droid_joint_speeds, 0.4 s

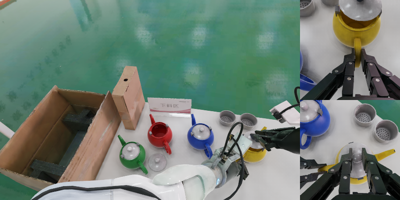R joints 85 -56 -75 49 -76 -42 42, 602 -152 133, 46 45 -77, 69 -73 -1, 17. L joints -61 84 73 -73 168 44 -134, 531 -110 72, 59 -42 -69, -53 -85 6, 12. Camera 204 34 734, 60 29 -75, 30 -95 -13

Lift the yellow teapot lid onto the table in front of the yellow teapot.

[-0.22, 0.63, -0.05, 0.88, -0.08, 0.18, 0.23, 1.00, -0.08, -0.02, 0.02, -0.13, -0.11, 0.16, 0.02, 0.59]
